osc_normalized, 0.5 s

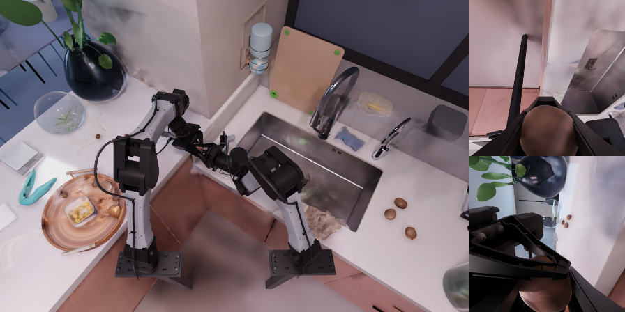R 379 104 107, 48 88 -1, 5 -4 -100, 39. L 379 104 104, -16 -39 -91, 88 -47 4, 37. Camera -135 -20 968, 49 -1 -87, -1 -100 1

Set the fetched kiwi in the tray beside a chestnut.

[-0.068, -0.106, 0.001, 0.000, 0.000, 0.000, -0.17, 0.048, 0.147, 0.024, -0.001, -0.018, -0.007, 1.00]
